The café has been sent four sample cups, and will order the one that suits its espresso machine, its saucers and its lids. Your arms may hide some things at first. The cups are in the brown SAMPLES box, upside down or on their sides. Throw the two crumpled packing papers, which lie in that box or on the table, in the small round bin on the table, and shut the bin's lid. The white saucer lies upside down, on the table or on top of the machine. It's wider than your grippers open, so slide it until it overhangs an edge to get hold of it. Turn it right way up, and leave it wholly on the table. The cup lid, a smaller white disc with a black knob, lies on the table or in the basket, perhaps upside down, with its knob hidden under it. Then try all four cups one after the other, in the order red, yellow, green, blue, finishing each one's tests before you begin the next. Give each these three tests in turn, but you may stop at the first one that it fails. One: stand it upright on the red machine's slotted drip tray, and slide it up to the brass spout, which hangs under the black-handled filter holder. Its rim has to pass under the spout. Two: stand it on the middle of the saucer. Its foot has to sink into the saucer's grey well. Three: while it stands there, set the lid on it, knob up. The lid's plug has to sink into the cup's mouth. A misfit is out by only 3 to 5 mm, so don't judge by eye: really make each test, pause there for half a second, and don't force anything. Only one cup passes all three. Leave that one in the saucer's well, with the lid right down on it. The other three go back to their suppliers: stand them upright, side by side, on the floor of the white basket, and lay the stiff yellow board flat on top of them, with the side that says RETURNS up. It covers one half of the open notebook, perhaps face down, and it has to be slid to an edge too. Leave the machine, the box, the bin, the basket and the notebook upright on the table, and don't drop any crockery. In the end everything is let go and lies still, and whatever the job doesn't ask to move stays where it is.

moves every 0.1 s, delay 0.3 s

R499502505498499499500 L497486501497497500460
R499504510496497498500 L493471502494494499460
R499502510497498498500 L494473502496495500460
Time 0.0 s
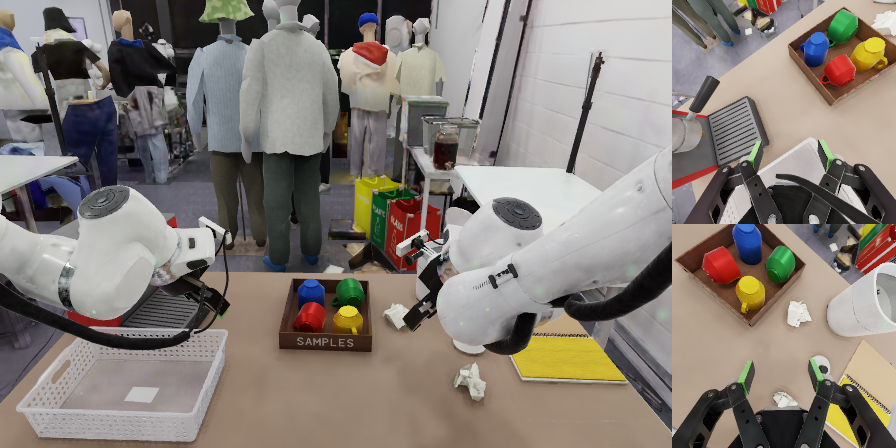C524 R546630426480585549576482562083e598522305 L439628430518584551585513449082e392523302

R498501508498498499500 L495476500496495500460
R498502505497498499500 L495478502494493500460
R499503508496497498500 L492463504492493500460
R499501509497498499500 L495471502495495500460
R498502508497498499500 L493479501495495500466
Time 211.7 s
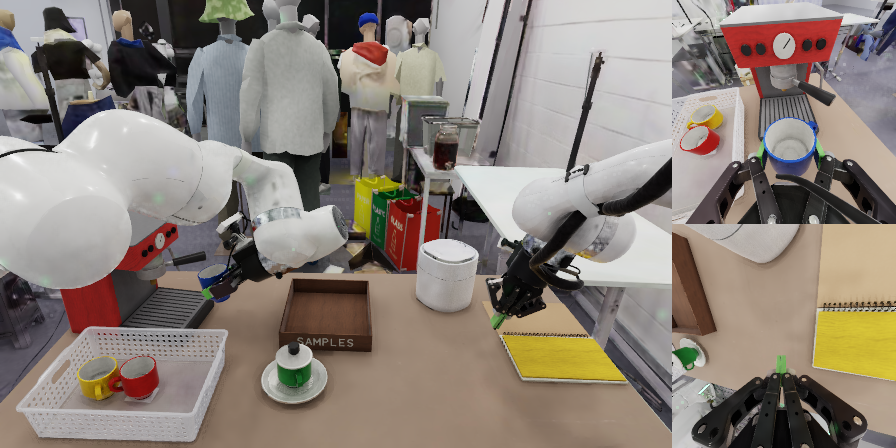C524 R585636429467594504594533495000e614524318 L433629452419554524526497596066e428541346

R521506500499499490500 L479506507501501508490
R524508500499500489500 L477508506501501508490
R516506500499500492500 L484509505501501506490
R512505499499499494500 L489506503501501503490
R510503500499499495500 L490504502
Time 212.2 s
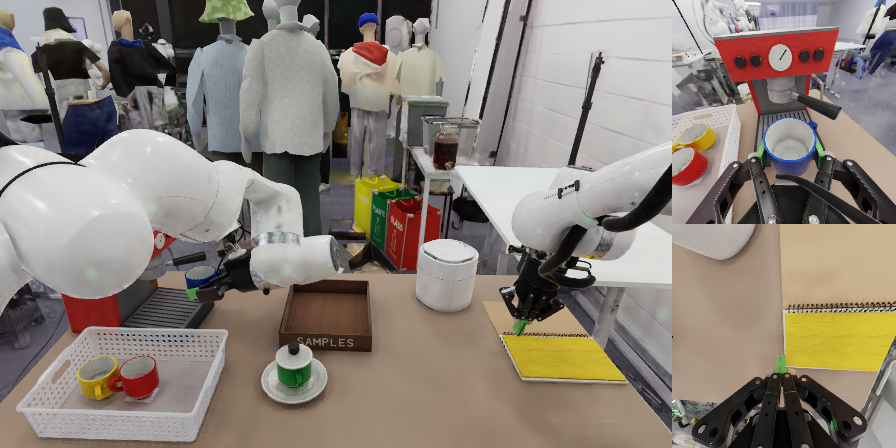C524 R598640429487599502599513495000e611524320 L423632455411538526528500596066e432544348

R509502500499500496500 L490505502
R508502500499500497500 L492504502
R507503499499500497500 L494503501
R507502500499500497500 L494503501
R507502500500500497500 L493504501
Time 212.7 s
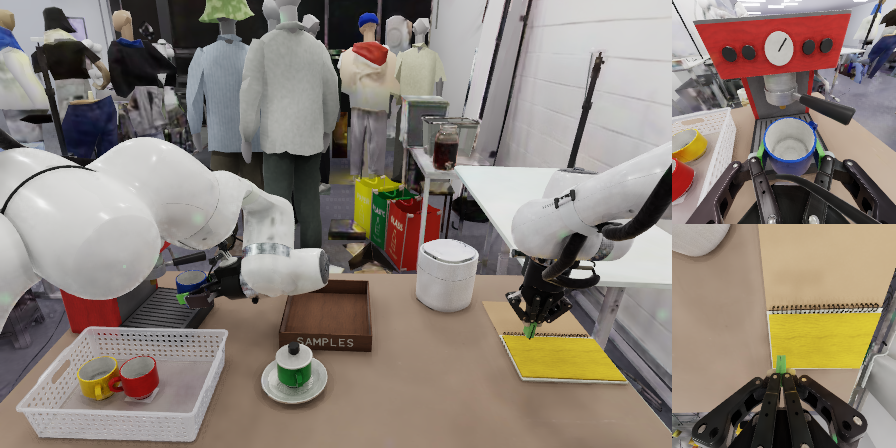C524 R603642429495600501600505496000e609524321 L417636456410535527529500596066e432545350

R506502500500500497500 L493504501
R505502499 L496501501
R502501499
hold
hold
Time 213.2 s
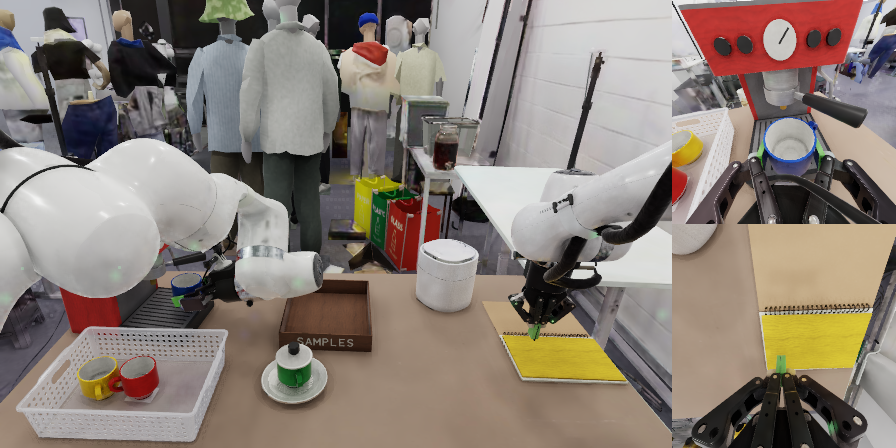C524 R605642429499600501600501496000e608524322 L415638457410535527529500596066e431545351

hold
R491509500 L497505501
R482516500 L494510501
R482516501 L494510502
R488513502 L491506502
R493510501 L489501502
R492512500 L488501502
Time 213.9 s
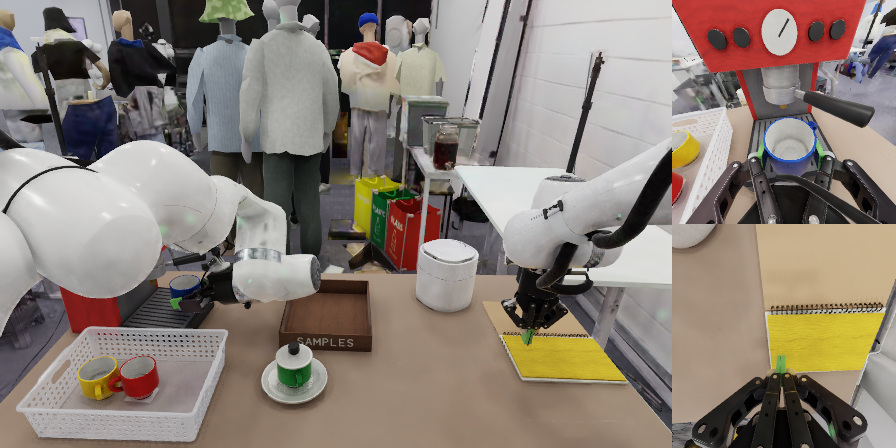C524 R601646429500600500600500496000e606524324 L413640457410535527529500596066e431546351

R494511500 L491502502
R497507500 L494500501
R500505500 L493500501
R501506500 L492500501
R500506501 L492501501
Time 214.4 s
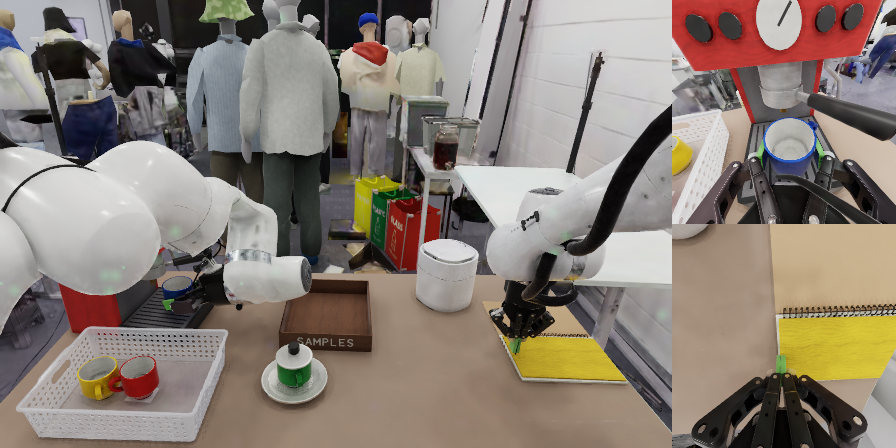C524 R597651429500600500600500496000e600524328 L409641458410534527529500596066e430545352

R500506501 L493501501
R500505500 L493500501
R500504500 L495500501500500499514
L498500500500500499508
L500500499500500500508
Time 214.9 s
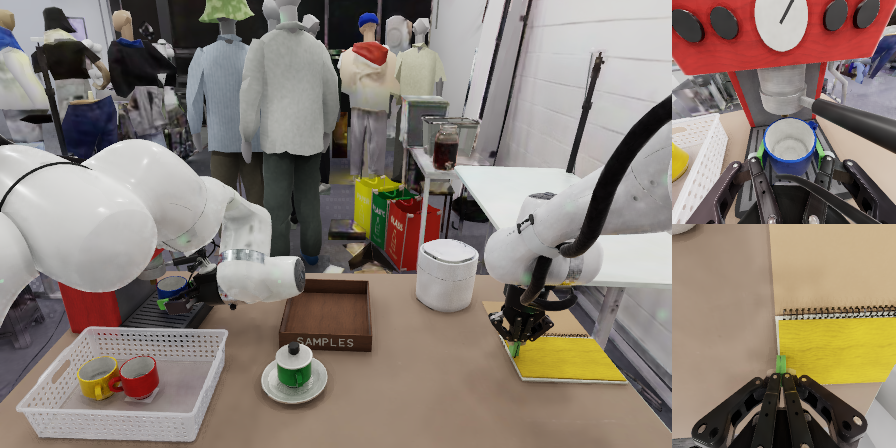C524 R597654429500600500600500496000e599524329 L406641458410534527529500596066e429545352

hold
hold
hold
hold
hold
